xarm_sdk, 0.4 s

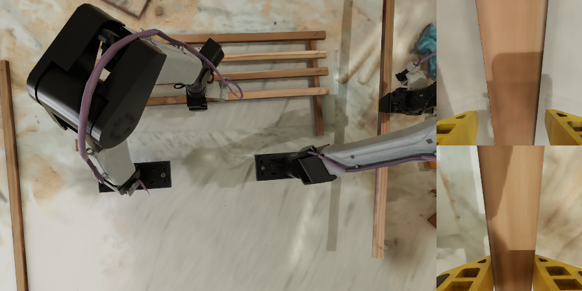R 159 -566 109, -2 2 -100, -15 -99 -2, 27. L 252 36 30, 0 1 -100, -100 0 0, 52. Camera 57 -1 674, 3 -3 -100, -7 -100 3
right.set_servo_cartesian([158.6, -566.1, 109.3, -179.1, 1.2, -8.4])
right.set_gripper_position(247)
left.set_servo_cartesian([252.3, 35.8, 30.2, -179.8, 0.6, -89.9])
left.set_gripper_position(471)

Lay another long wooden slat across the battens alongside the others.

right.set_servo_cartesian([199.2, -472.7, 132.9, -179.5, 0.6, 7.6])
right.set_gripper_position(0)
left.set_servo_cartesian([248.1, 41.9, 84.7, -180.5, 1.1, -89.8])
left.set_gripper_position(476)
